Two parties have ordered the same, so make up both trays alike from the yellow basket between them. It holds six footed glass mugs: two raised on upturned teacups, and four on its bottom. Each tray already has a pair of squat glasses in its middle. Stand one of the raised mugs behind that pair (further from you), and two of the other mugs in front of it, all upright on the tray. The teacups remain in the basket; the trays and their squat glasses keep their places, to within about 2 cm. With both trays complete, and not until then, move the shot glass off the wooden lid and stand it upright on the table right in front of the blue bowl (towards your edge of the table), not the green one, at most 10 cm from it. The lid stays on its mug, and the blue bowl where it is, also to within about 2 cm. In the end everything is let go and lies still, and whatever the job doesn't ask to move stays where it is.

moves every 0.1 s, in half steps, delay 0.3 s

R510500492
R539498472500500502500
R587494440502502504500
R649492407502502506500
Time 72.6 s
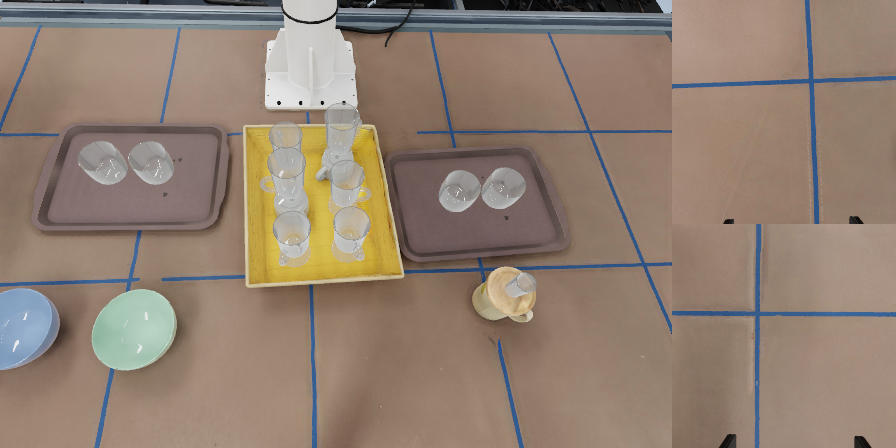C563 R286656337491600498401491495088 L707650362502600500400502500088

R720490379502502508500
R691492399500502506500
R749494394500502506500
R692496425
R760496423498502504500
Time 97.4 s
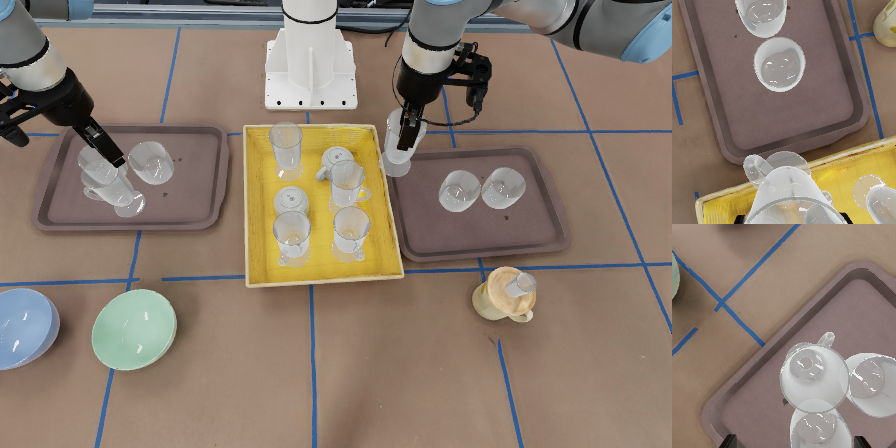C563 R398654361500600500426500567088 L547645366503600501480501402073

L698516424500512502490
L706512432500514504490
L687508447500512504490
L656504462500510504490
L613502475500506502490
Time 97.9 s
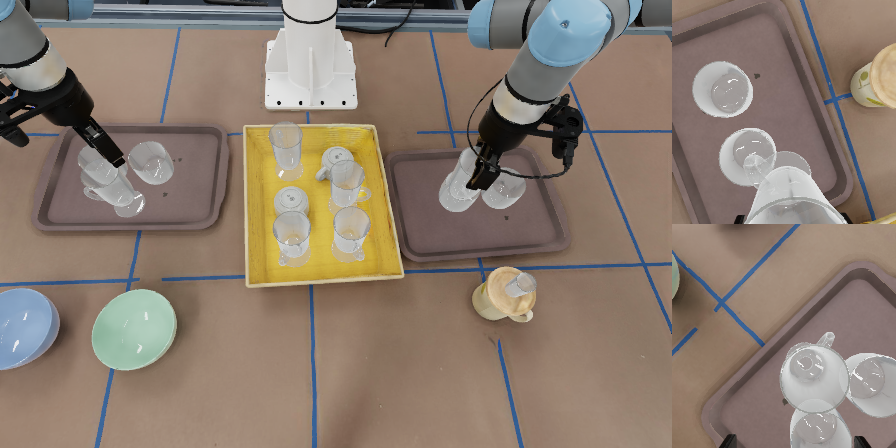C563 R398654361500600500426500567088 L580649350502600500472501404073

L571502487
L538502494
L520502497
L510502498
L506502500
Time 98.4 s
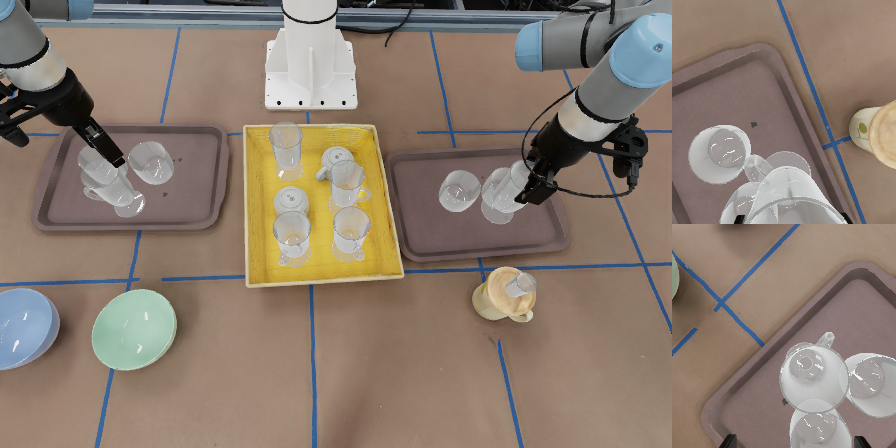C563 R398654361500600501426500567088 L599649346500600500468500405073

hold
hold
hold
hold
hold
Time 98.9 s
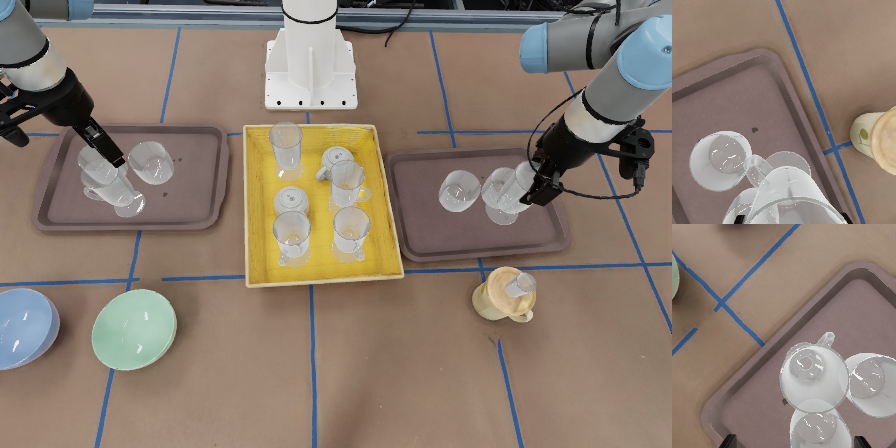C563 R398654361500600500426500567088 L600649346500600500468500405073

R518504499500496500500
R564514497500488502500
R636528503500474502500
R715540516500460504500
R792542540500450504500
R746532540500458502500
R783522570500454502500
R707512560500466500500
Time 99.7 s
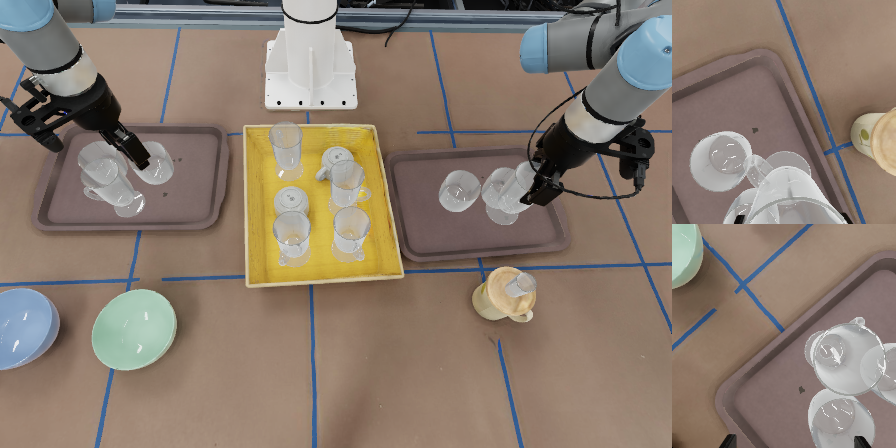C563 R416657361499600500419499558088 L600650346500600500468500405073

R740502586502460500500
R753488606502458498500
R704488590502466498500
R695480598500468498500
R652480581500476498500
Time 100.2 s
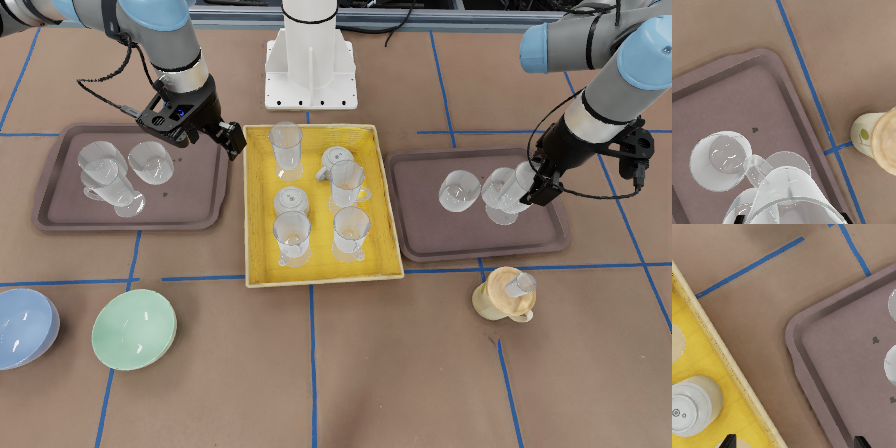C563 R458659372499600500407499537088 L600650346500600500468500405073

R605484561500482498500
R566490539500490500500
R535496524
R517500513
R508502506
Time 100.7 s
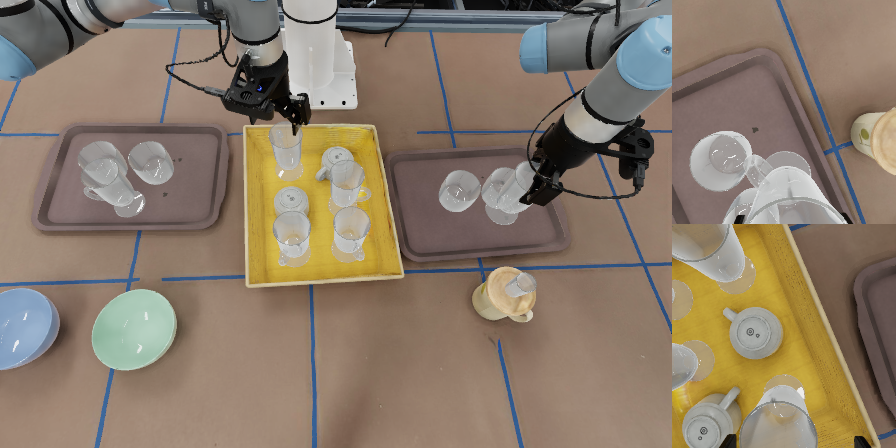C563 R479656383500600500403500526088 L600650346500600500468500405073

R504502504
hold
hold
hold
hold
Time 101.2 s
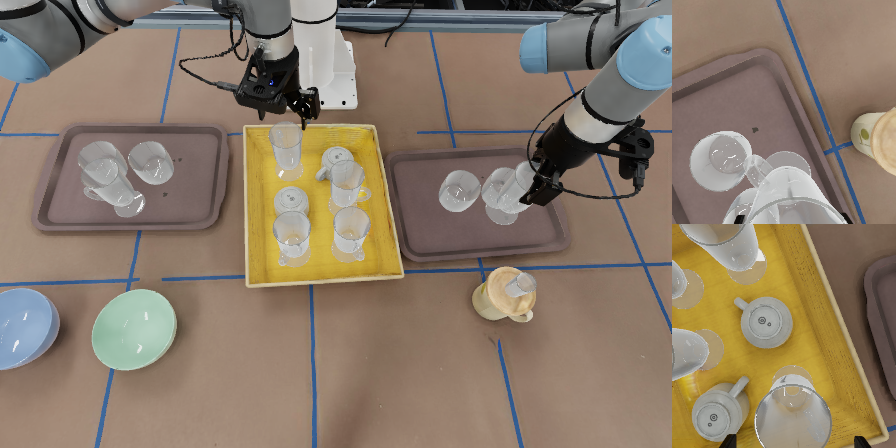C563 R481656384500600500403500525088 L600650346500600500468500405073

hold
R500506500 L500510500
R500512500 L500520500
R500520500 L500530500
R500524500 L502540500
R500526500 L502544500
R500528502 L502546500
R500528502 L502546500
R500528502 L502546500
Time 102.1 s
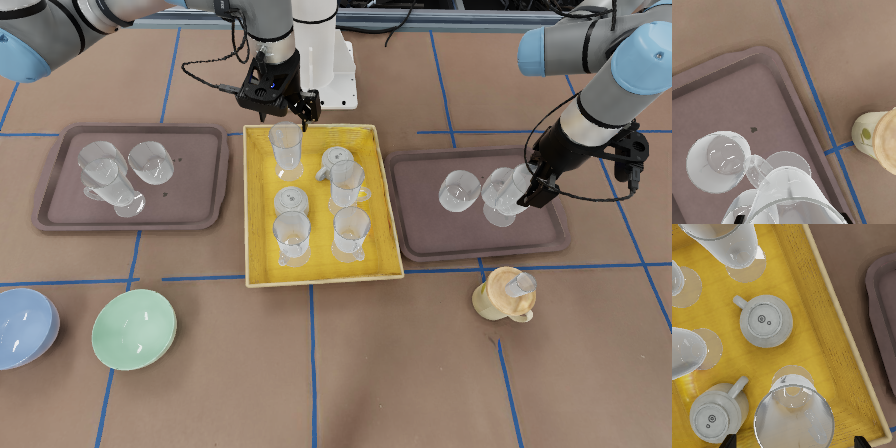C563 R481659385500600500403500525088 L599653346500600500468500405073

R500528500 L502546500
R500528500 L502546500
R500528500 L502546500
R500528500 L502546502
R500528500 L502546502
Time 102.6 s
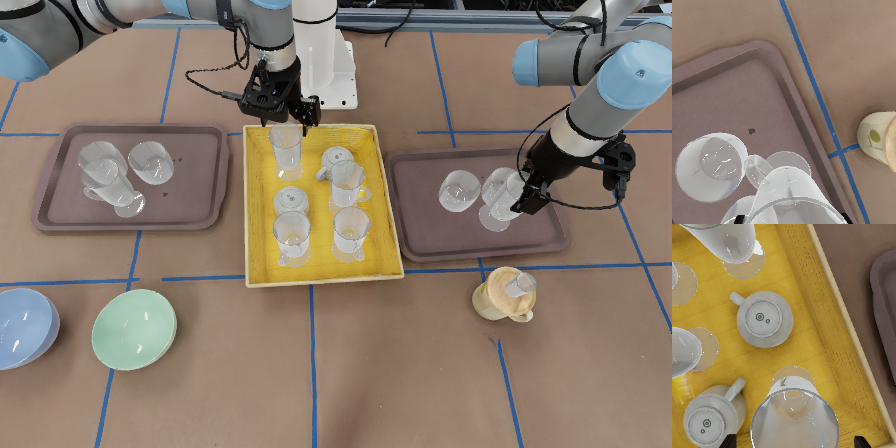C563 R482663385500600500403500525088 L599659346500600500468500405073

R498528500 L502546502
R498528500 L502546500
R498528500 L502546500
R498528500 L502548500
R500528500 L502548500
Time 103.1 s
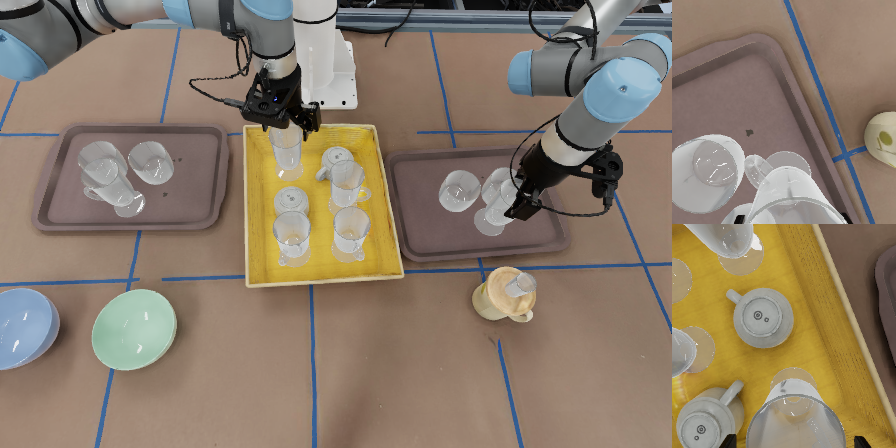C563 R482667385500600500403500525088 L599666346500600500468500405073

R500528500 L502542500
R500528500 L502538500
R500524500 L502530502
R498520500 L504524502
R498514500 L504518502500500500515
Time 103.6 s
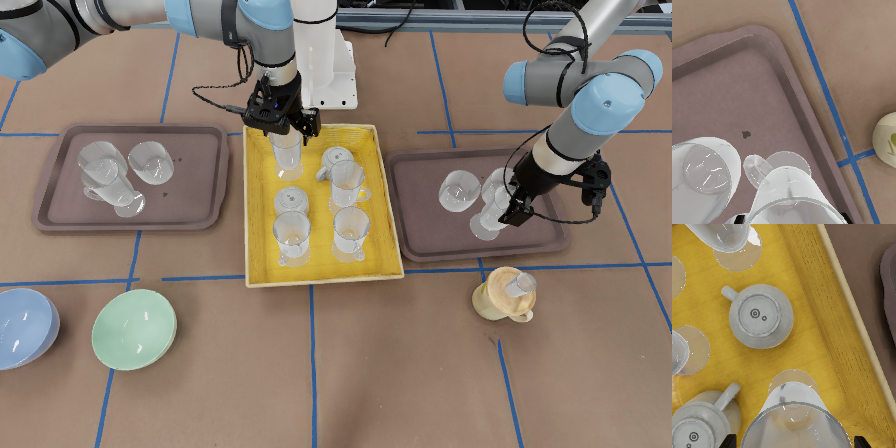C563 R482671385500600500403500525088 L599672346500600500468500405073

R498510500 L504512500500500500515
R498506500500500500460 L502508500500500500515
R500504500500500500460 L502506500500500500515
R500502500500500500460 L502504500500500500515
L502504502
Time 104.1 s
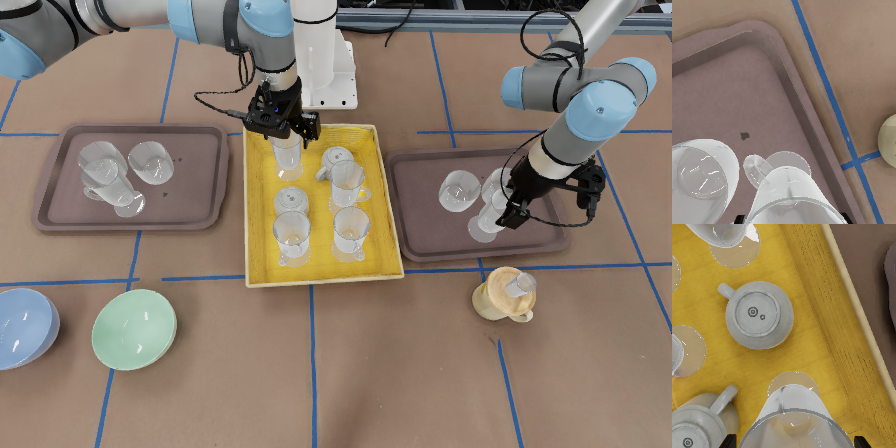C563 R482673385500600500403500525088 L599675346500600500467500405073

R500486500500500500460 L502488502
R500470500500500500460 L502472502
R498438500500500500460 L500440502
R500406500500498498460 L498408500
R478384501 L472390503
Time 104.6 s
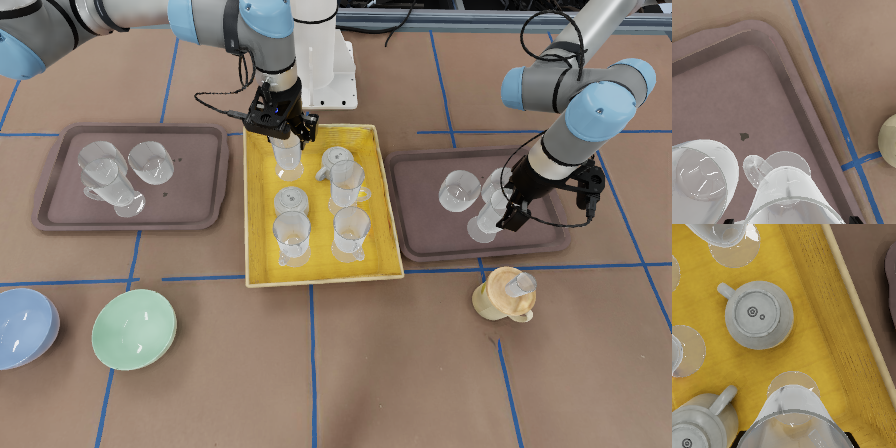C563 R481672385499600500403499525073 L600674346500600500467500405088

R456372504 L446378507
R423376510 L413380512
R397384515 L389386517
R377394518 L375394520
R367400522 L365400523
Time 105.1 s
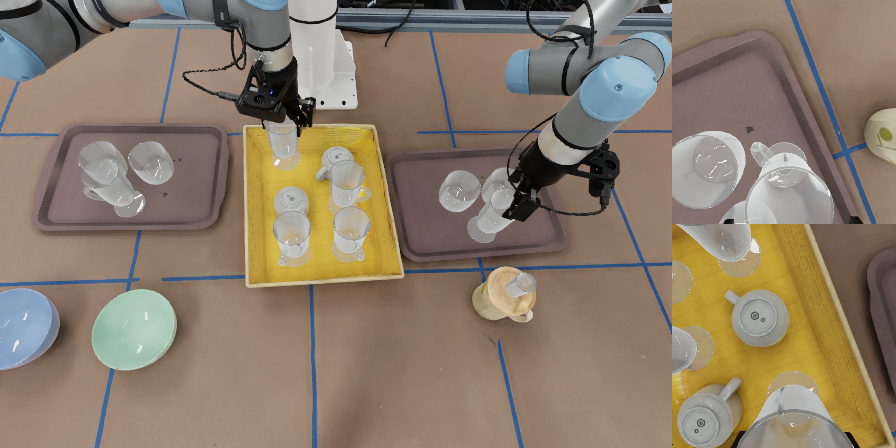C563 R478658386500600500403500524073 L596661346500600500467500405088

R361402521 L361404525
R359402523 L359404525
R393426517 L393426519
R425448512 L425448514
R458470506 L458470508
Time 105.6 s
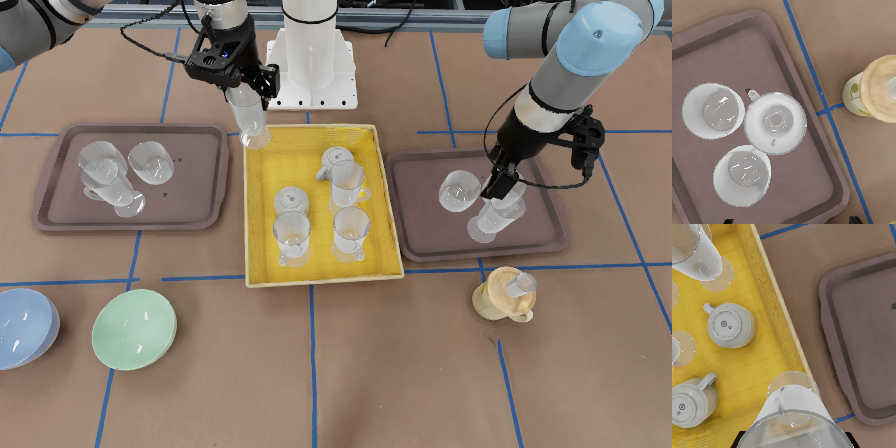C563 R459643389500600500403500524073 L576646349500600500468500405088

R478484503 L478484505
R490490500 L490490504
R496494500 L494494502
R498496500 L496496502
hold
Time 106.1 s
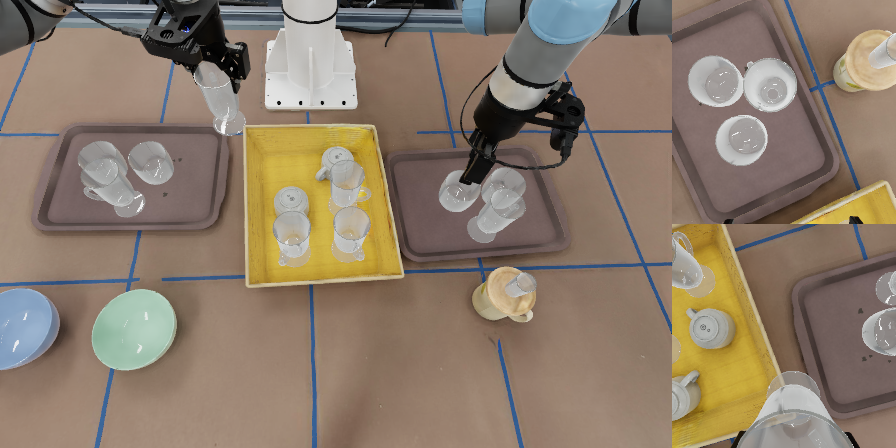C563 R451637390500600500403500524073 L568640351500600500468500405088

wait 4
R496504498
R480512495
R454524490
R423536486
R391546485
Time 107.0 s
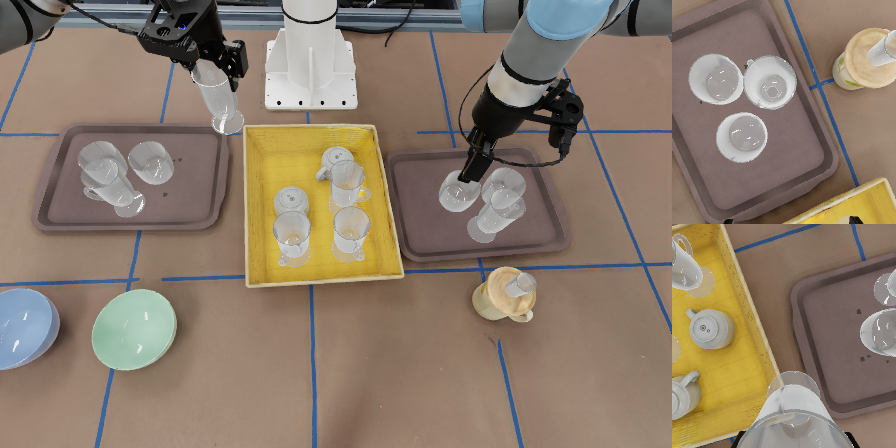C563 R450637390500600500403500524073 L567639351500600500467500405088

R361552485
R332554488
R310550495
R294540504
R285528516
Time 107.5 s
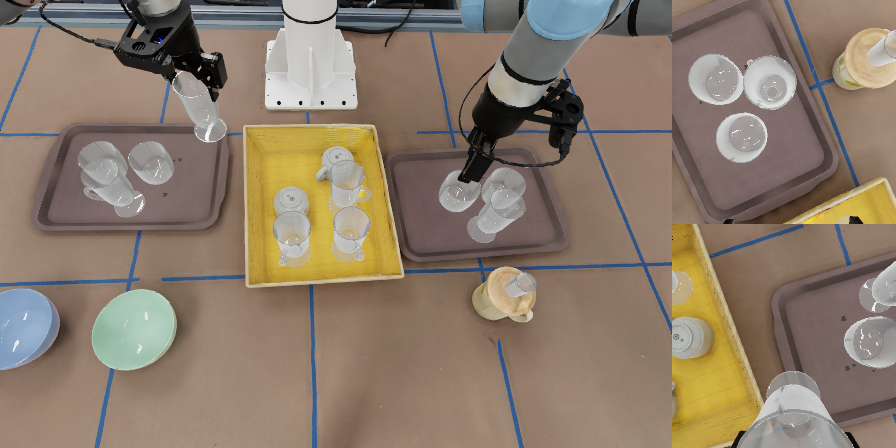C563 R432644388500600500403500524073 L567639351500600500467500405088

R282512527
R288498538
R299486548
R317476553
R339468556
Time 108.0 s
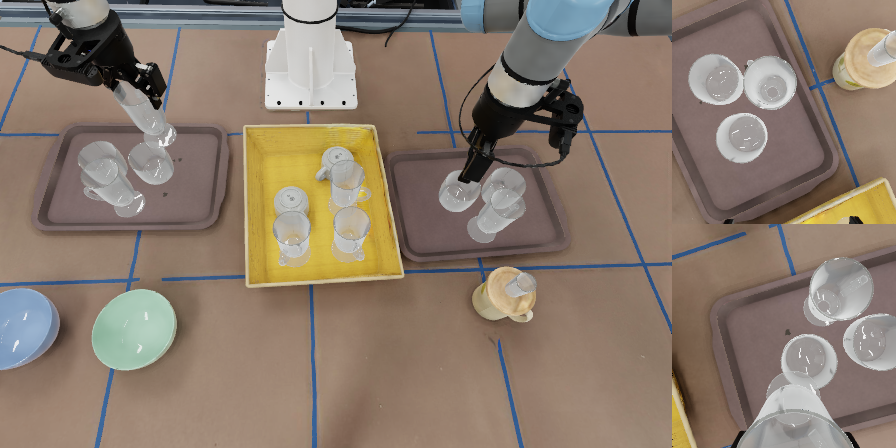C563 R404649389500600500403500524073 L567639351500600500467500405088

R365466554
R394468547
R424474536
R453482524
R473488515
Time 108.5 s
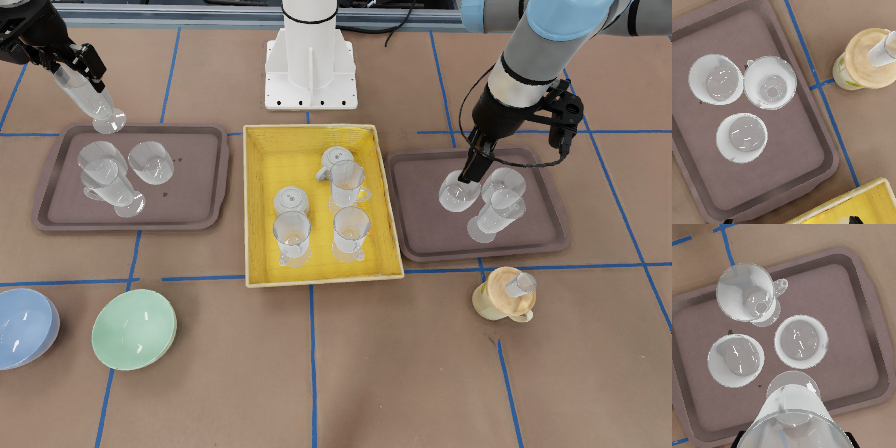C563 R378645397500600500403500524073 L567639351500600500467500405088

R488494507
R494496504
R498498502
hold
hold
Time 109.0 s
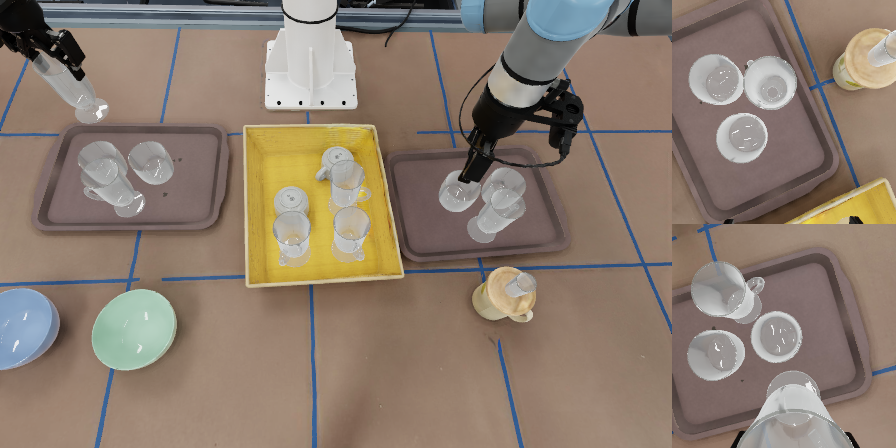C563 R372643400500600500403500524073 L567639351500600500467500405088

hold
L472514499
L400548499
L301590510
L313582511
L248602534
L304578533
L273582553
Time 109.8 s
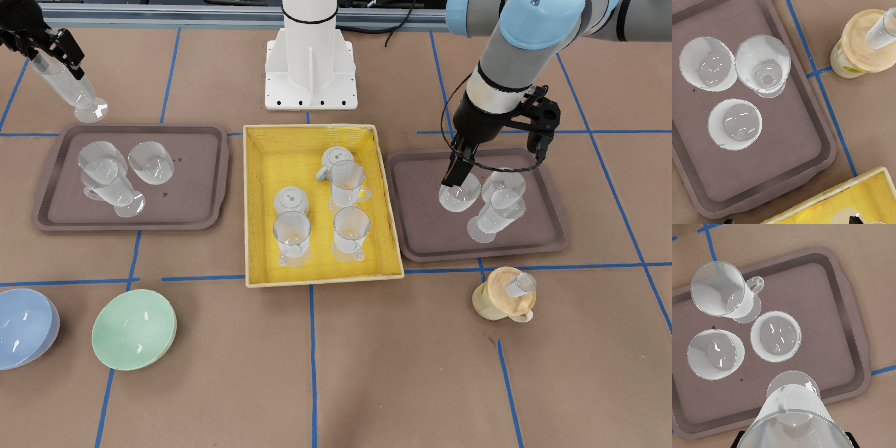C563 R372643400500600500403500524073 L553645351500600500467500405088

L297570556
L346552547
L396534533
L443518519
L471510511
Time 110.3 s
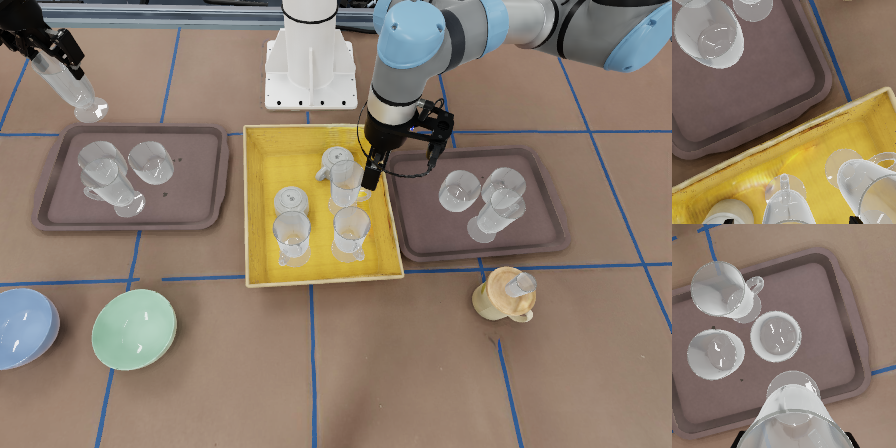C563 R372643400500600500403500524073 L522657357500600500467500405088

L486504505
L494502504
L496502502
hold
hold
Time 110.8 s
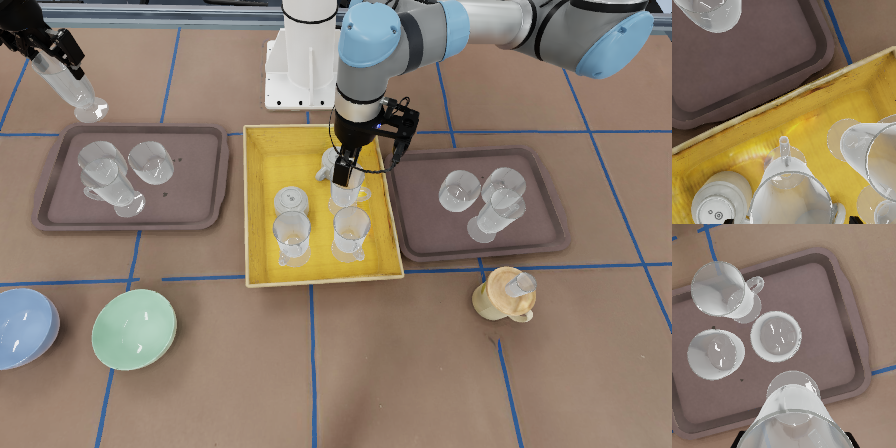C563 R372643400500600500403500524073 L515660360500600500467500405088

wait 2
R498512500 L502504498
R498522500 L502508496
R498532500 L500512496
R498540500 L500514496
R498544500 L502516498
R498546500 L502518498
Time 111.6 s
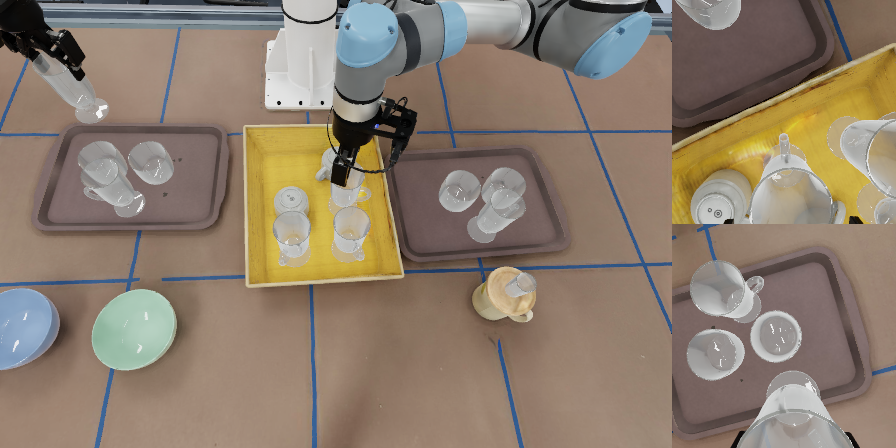C563 R372645400500600500403500524073 L514660359500600500467500405088

R498546500 L502518500
R498546500 L502518500
R500546500 L502518500
R500546500 L502520500
R500546500 L502520500
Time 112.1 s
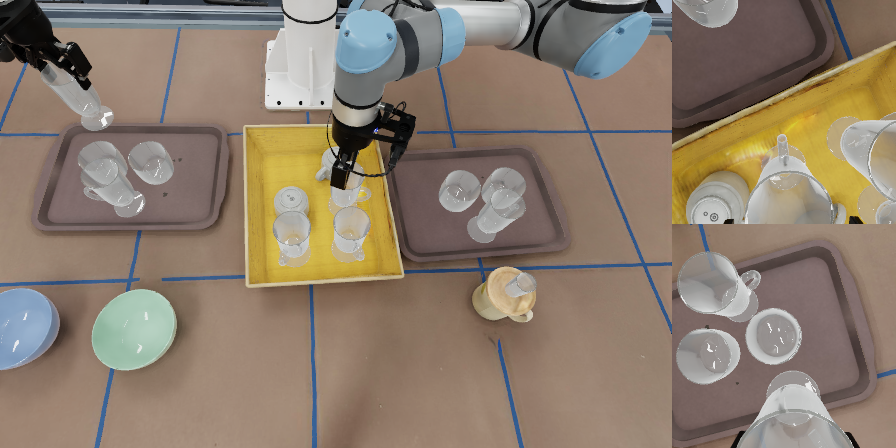C563 R372651400500600500403500524073 L514662359500600500467500405088

R500546498 L502520500
R500546498 L502520500
R500546498 L502518500
R500546500 L502518500
R500546500 L502518500
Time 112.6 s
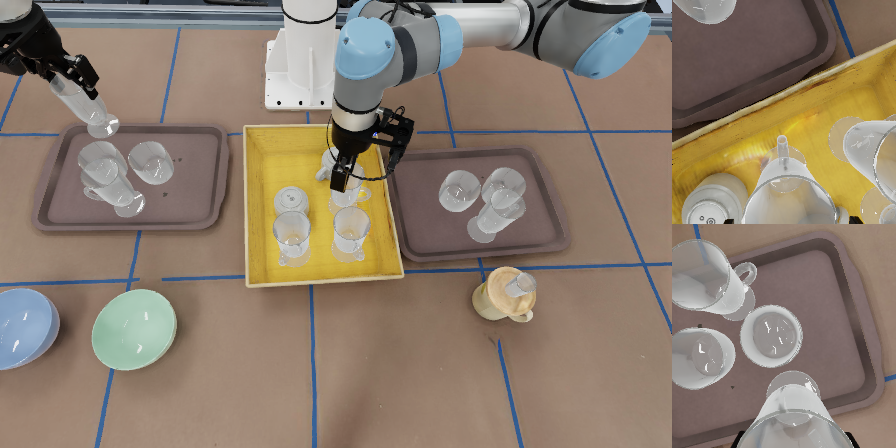C563 R372658400500600500403500524073 L514665359500600500467500405088

R500546500 L502518500
R500546500 L502520500
R500546500 L502520502
R500546500 L502520502
R500546500 L502520502
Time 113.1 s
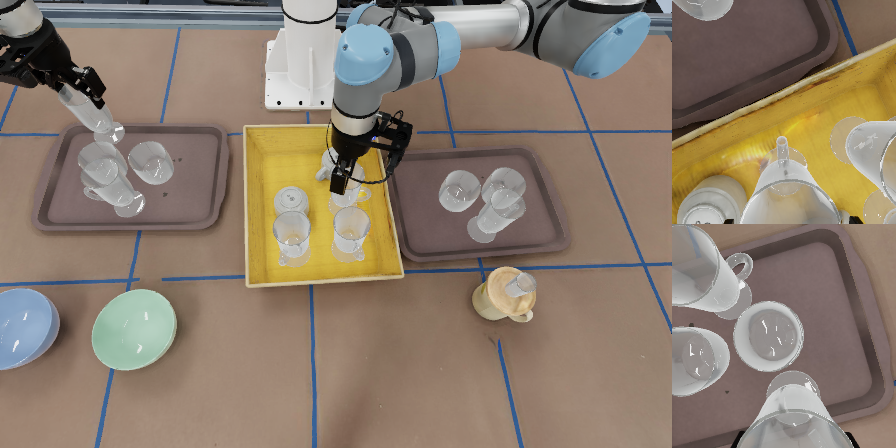C563 R372665400500600500403500524073 L514667359500600500467500405088

R500546500 L502518500
R500540500 L502520500
R500536500 L502522500
R500528500 L504520500
R500522500 L504518500
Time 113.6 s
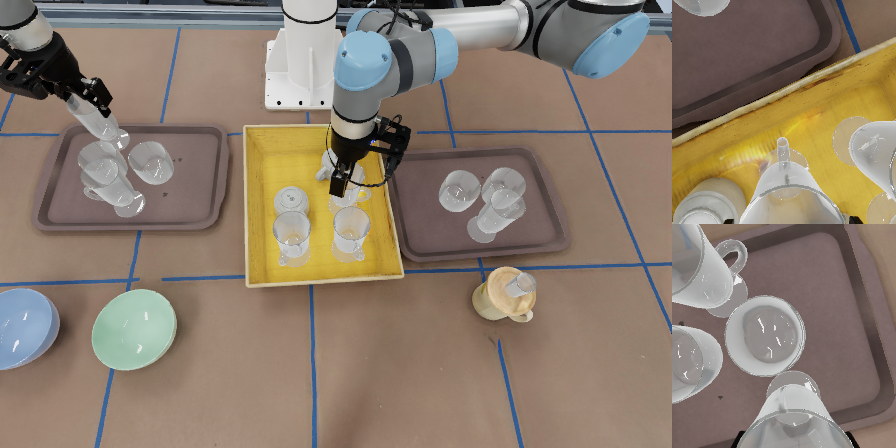C563 R372671400500600500403500524073 L514670359500600500467500405088

R500514500500500500515 L504514500
R500510498500500500515 L502510500
R500506498500500500515 L502508500500500500460
R500502498500500500515 L502504502500500500460
R500500500500500500514 L502504502500500500460
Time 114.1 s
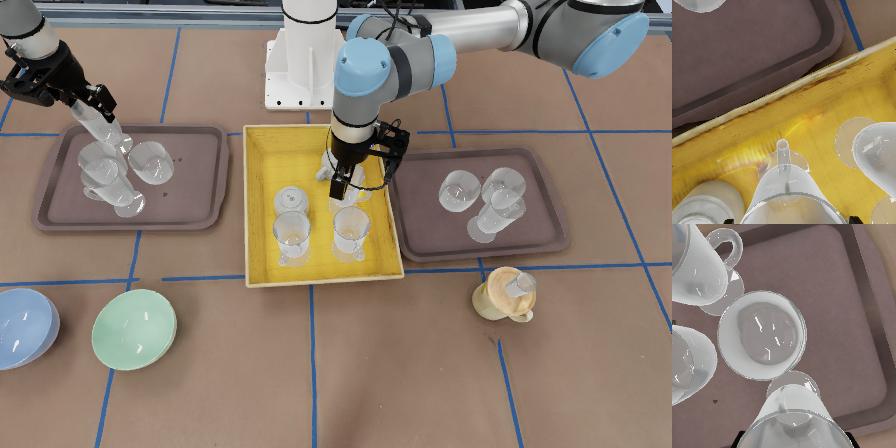C563 R372675400500600500403500524073 L514672359500600500467500405088

hold
R500482500 L502484500500500500460
R500466500 L504460502500500500460
R502428496 L502424502500500500460
R504398494 L502390500500500500460
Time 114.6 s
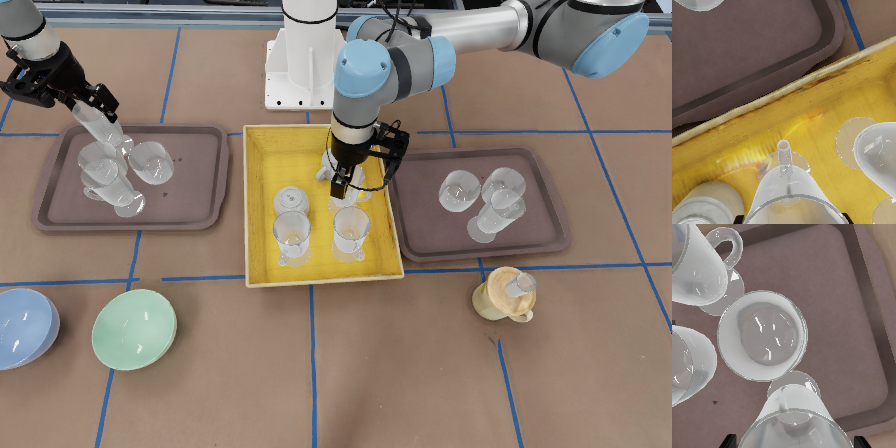C563 R372675400500600500403500524088 L514673359500600500467500405074

R530380469 L524364505
R555372447 L545348514
R580374424 L583354528
R601378407 L610364537
R580408424 L597402533
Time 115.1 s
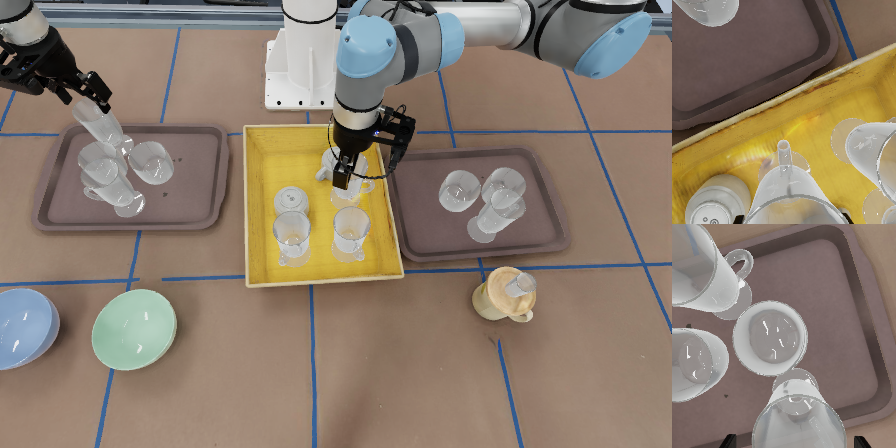C563 R374663398500600500403500524088 L516660360500600500467500405074

R586410420 L610408537
R590410414 L618410542
R601404405 L634404547
R609396395 L646396551
R586418418 L614418540
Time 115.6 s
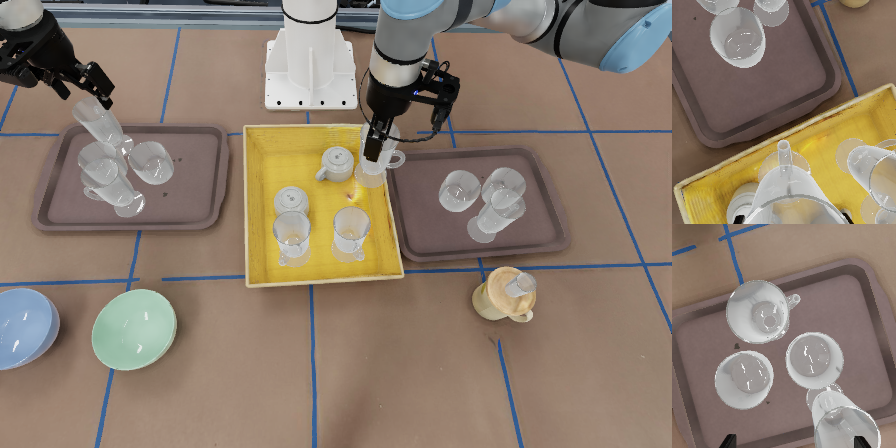C563 R387648385500600500403500524088 L531643365500600500467500406074

R559442443 L579442528
R532466467 L545466516
R515482485 L522482509
R506492492 L510490502
R502496496 L500498500
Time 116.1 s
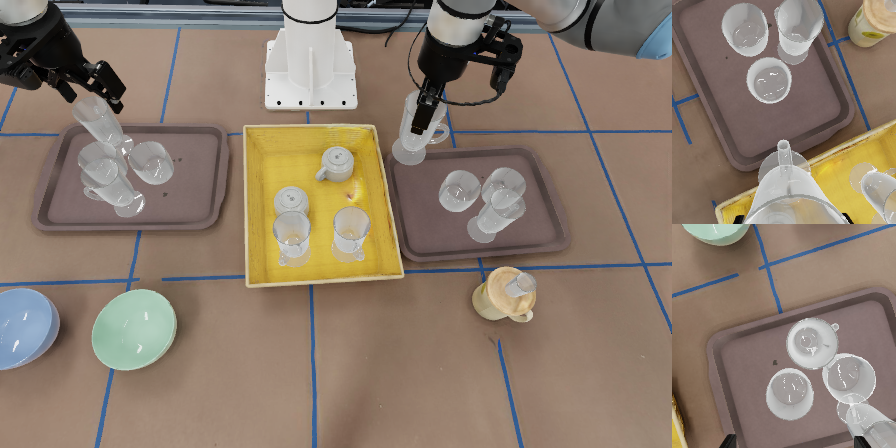C563 R400635373500600500403500524088 L548630371500600500467500406074

L494502498
L492506496
L492506496
L492506496
L492506498
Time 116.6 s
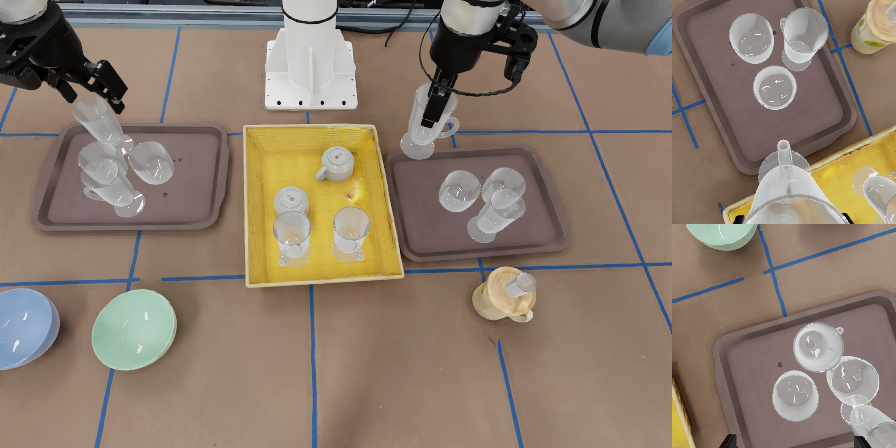C563 R401635372500600500403500524088 L550629372500600500467500405074

L496504500
hold
hold
hold
hold
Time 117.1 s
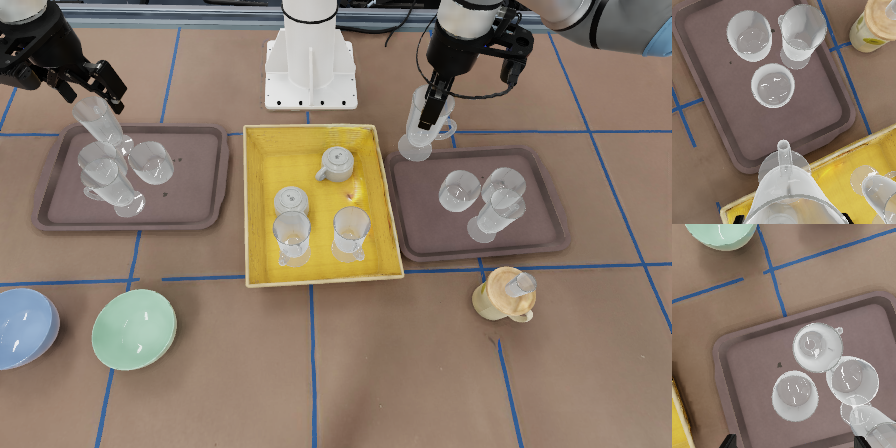C563 R401635372500600500403500524088 L549630371500600500467500405074

L512504501
L538520502
L576542506
L624564510
L669580520
L707588534
L730584551
L741572570
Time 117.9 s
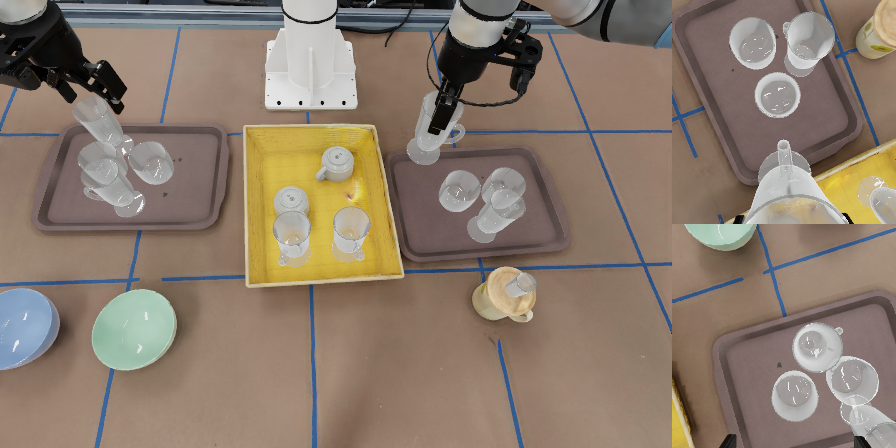C563 R401635372500600500403500524088 L559636372500600500467500406074

L685550559
L675536567
L659524570
L645514569
L615508560
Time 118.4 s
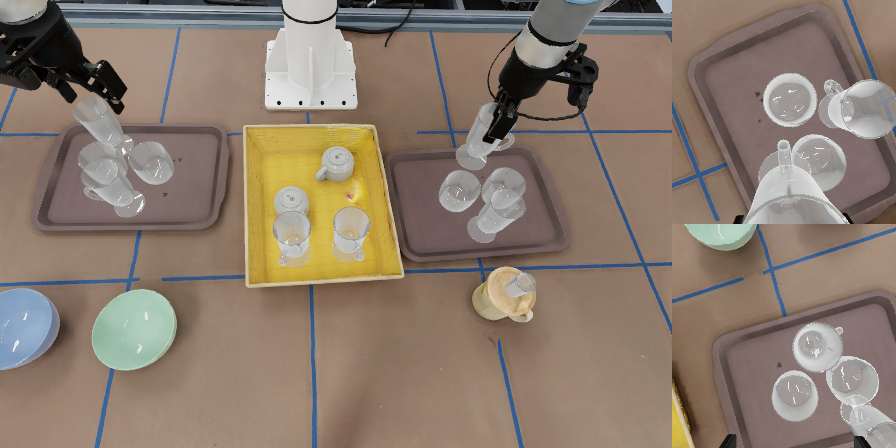C563 R401635372500600500403500524088 L591648380500600500467500406074

L578502542
L545500524
L523498513
L512498507
L506498502
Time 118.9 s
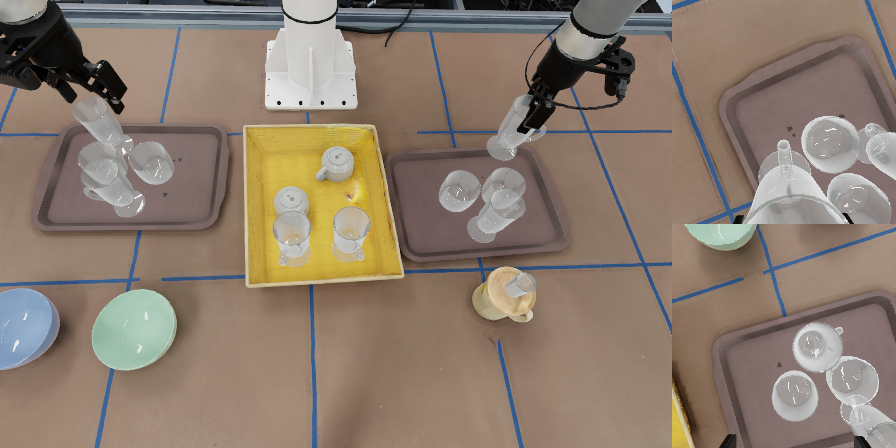C563 R401635372500600500403500524088 L609650389500600500467500406074

hold
hold
hold
hold
R506506494
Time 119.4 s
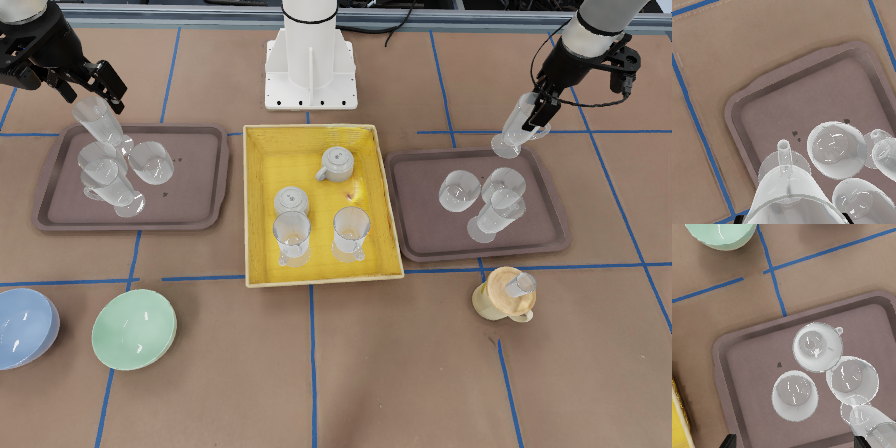C563 R401635372500600500403500524088 L610649389500600500467500405074

R525520475
R555540447
R590566414
R632584384
R673598362
R714604348
R676580382
R698574383
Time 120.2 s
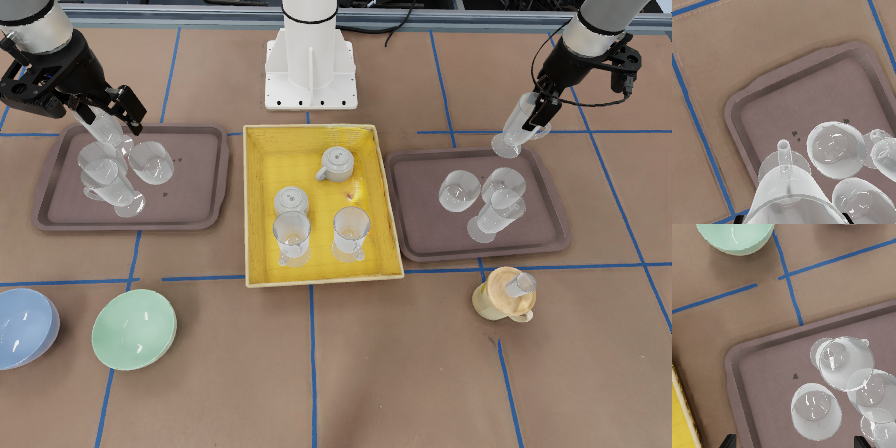C563 R416645358500600500403500524088 L610649389500600500467500405074

R720566389
R678550415
R702544416
R714536424
R728528429
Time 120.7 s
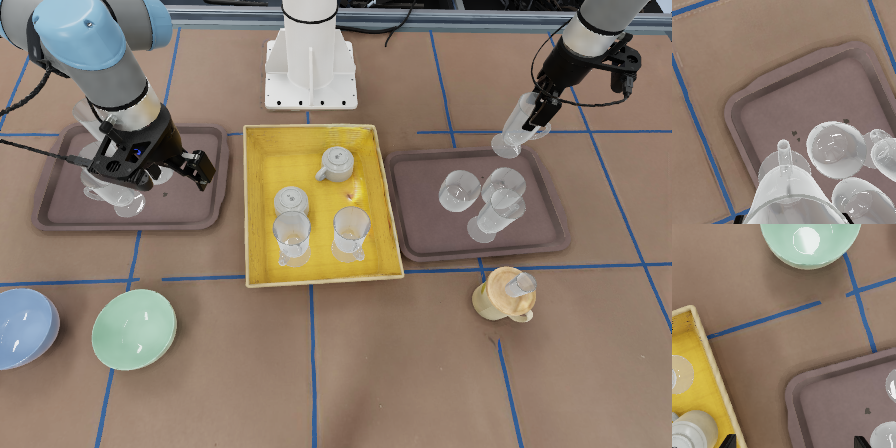C563 R446656340500600500403500524088 L610649389500600500467500405074

R723520439
R696510453
R652504469
R599502483
R559502491
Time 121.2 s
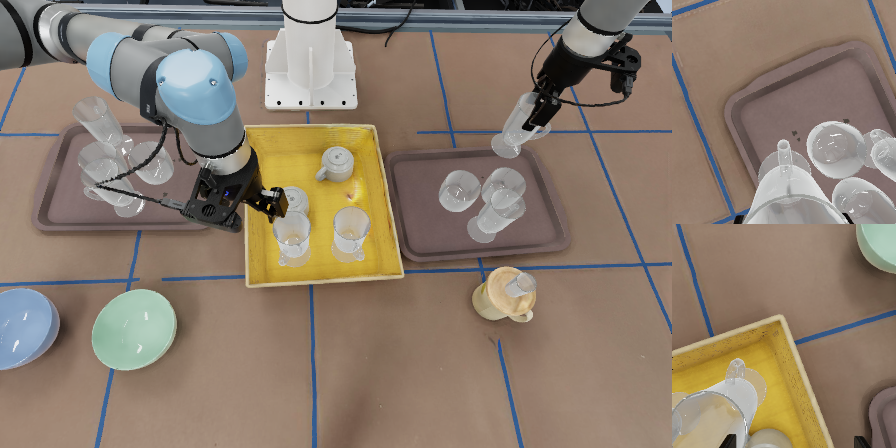C563 R475660331500600500403500524088 L610649389500600500467500406074

R530502495
R516502499
R508502500
R504502500
hold
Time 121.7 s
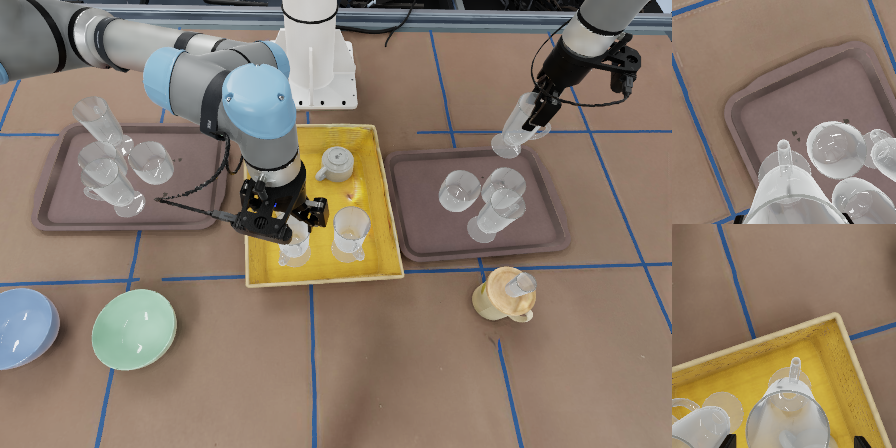C563 R487660328500600500403500524088 L610649389500600500467500405074

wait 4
R502504502 L500510500
R502508502 L500520500
R504514504 L500530500
R504516504 L500536500
R502520504 L500540500
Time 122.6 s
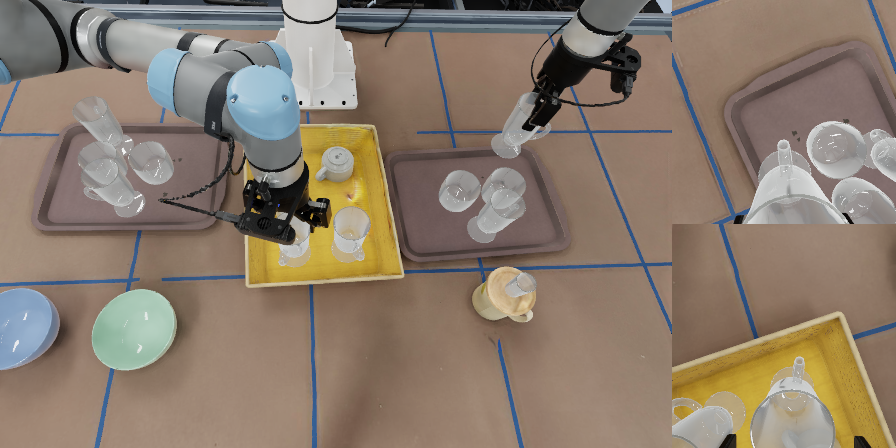C563 R487660329500600500403500524088 L610650389500600500467500406074

R500522502 L500542500
R498522502 L500542500
R498524500 L500544500
R496524500 L500544500
R496524500 L500544500
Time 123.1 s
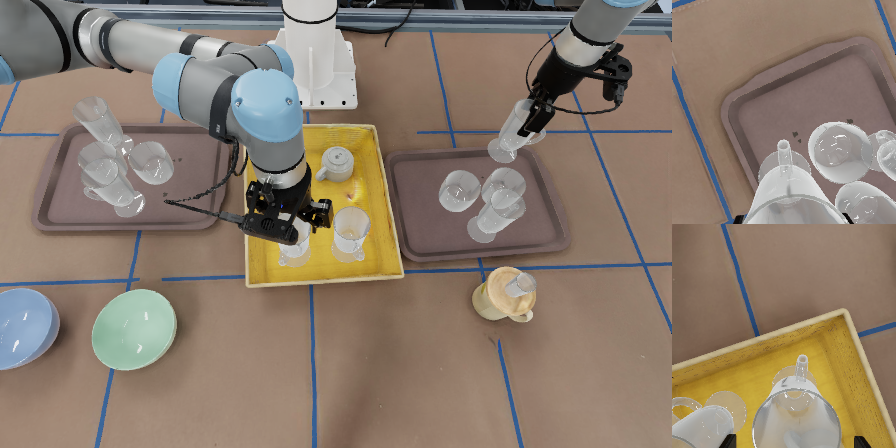C563 R488663329500600500403500524088 L610656389500600500467500406074

R496524500 L500544500
R496524500 L500542500
R496524500 L500542500
R496524500 L500542500
R498524500 L500542500
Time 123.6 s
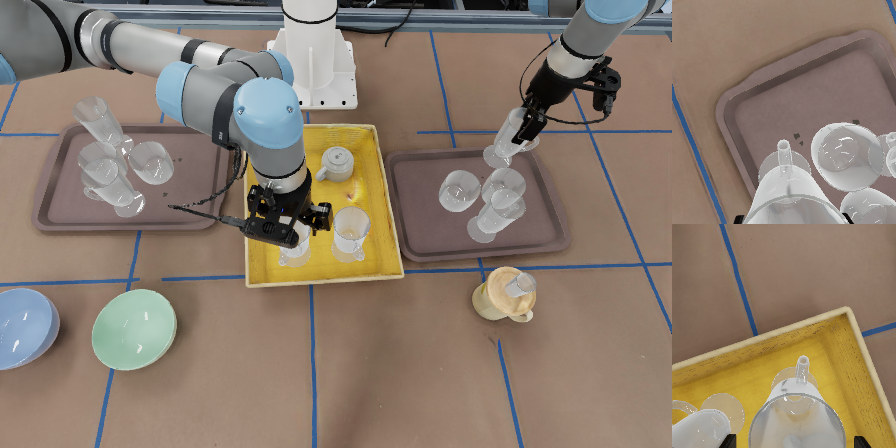C563 R488666329500600500403500524088 L610663389500600500467500405074

R498524500 L498544498
R498524500 L498544498
R496524500 L498544498
R496524500 L498538500
R496526502 L498534500
